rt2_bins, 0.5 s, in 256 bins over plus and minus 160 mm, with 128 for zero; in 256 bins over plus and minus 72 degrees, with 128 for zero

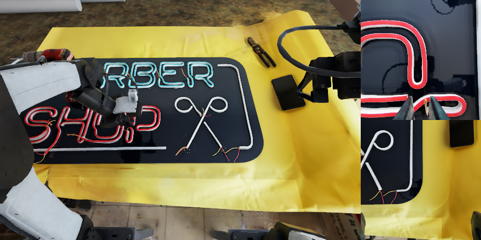R 267 -271 315, 46 1 -89, 2 -100 0, 98. L 343 178 59, 3 -45 -89, -100 -2 -2, 16. Camera 47 -2 566, 52 2 -86, 2 -100 -1

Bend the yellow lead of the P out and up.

0 128 128 128 128 128 128 0 126 131 134 128 129 152 213
